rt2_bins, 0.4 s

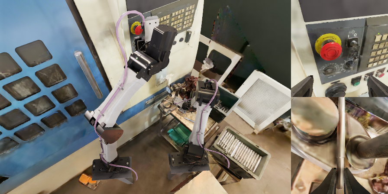R 413 -251 63, 54 39 -75, 79 -53 30, 9. L 386 -20 688, 97 17 -17, 18 -98 0, 66. Camera -145 14 1046, 56 -2 -83, -8 -100 -3

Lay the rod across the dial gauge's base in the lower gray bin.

0 67 89 133 148 108 88 255 128 128 128 128 128 128 67
